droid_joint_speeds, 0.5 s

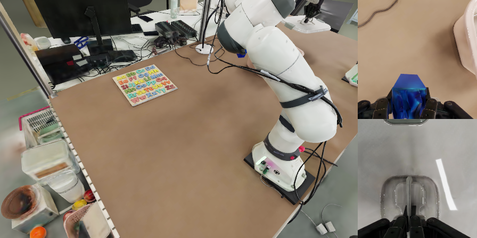R joints 3 -12 0 -138 1 127 -71, 465 -487 235, 0 1 -100, 97 -26 0, 5. L joints 33 51 -84 -108 52 107 -33, 499 175 212, -2 -5 -100, -54 -84 5, 46. Camera -56 1134 766, 48 -44 -76, -62 -78 6

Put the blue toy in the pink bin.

[0.00, 0.00, 0.00, 0.00, 0.00, 0.00, 0.00, 1.00, -1.00, 0.08, 0.44, 0.77, -0.08, -0.16, -0.46, 0.94]
